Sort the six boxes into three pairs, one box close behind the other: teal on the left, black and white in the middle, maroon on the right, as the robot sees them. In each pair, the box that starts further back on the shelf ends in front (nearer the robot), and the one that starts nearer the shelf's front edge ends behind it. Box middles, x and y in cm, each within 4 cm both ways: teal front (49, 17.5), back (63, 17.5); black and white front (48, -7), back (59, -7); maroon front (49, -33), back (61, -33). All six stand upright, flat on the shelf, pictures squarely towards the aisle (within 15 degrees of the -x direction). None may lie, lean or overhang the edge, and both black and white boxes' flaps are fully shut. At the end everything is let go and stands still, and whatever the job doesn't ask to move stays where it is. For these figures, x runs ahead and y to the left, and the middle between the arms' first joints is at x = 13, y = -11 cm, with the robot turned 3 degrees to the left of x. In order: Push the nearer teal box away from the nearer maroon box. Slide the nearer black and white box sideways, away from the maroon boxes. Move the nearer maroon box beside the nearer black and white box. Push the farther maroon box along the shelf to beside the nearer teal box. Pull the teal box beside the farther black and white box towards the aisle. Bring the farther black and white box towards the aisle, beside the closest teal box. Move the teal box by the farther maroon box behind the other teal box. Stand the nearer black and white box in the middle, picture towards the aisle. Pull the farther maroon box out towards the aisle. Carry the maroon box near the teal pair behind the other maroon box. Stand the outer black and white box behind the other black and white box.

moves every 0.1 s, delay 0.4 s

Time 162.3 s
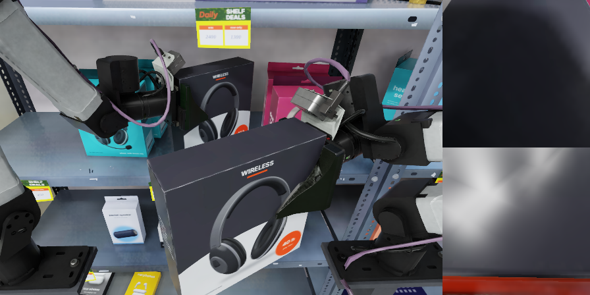C533 R517567320413508451451502587062 L488569399577511562563501422062

L496541495487500507500
L496543495486499507500
L495539495487499507500
L493533491489501506500
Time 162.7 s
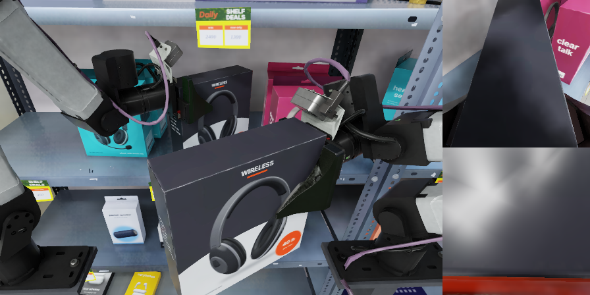C533 R517567320413508451451502587062 L489561401578500563562505422086

L491527488490503505500
L487522486492504505500
L485516485494504504500
L482511482495504503500
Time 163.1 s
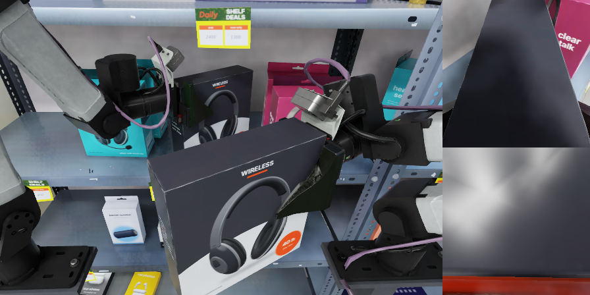C533 R517567320413508451451502587062 L488566401578505562562504422086

L481505479497504502500
L480501476498504501500
L480501473497504501500
L475502475497501500500
